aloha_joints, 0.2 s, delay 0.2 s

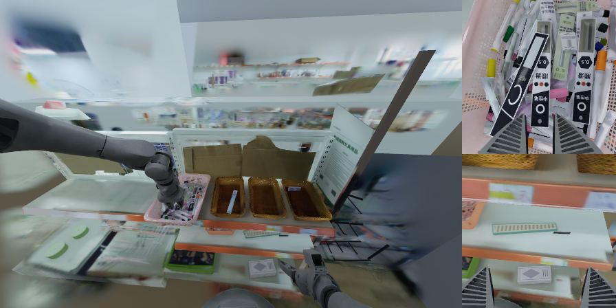R joints -107 -1 3 -142 1 -45 2, 299 -245 -35, 64 0 -77, 1 -100 0, 119. L joints -69 53 150 -112 -150 17 46, 502 304 92, 23 12 -97, 13 -99 -9, 34. Base. Camera 54 24 676, 85 -1 -52, -2 -100 -1
[-1.213, 0.922, 2.625, -1.949, -2.614, 0.299, 0.806, 0.28, -1.870, -0.019, 0.050, -2.473, 0.025, -0.781, 0.032, 0.99, 0.000, 0.000, 0.000]

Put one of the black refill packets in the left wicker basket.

[-1.217, 0.878, 2.661, -1.935, -2.616, 0.279, 0.763, 0.28, -1.870, -0.019, 0.050, -2.473, 0.025, -0.781, 0.032, 0.99, 0.000, 0.000, 0.000]
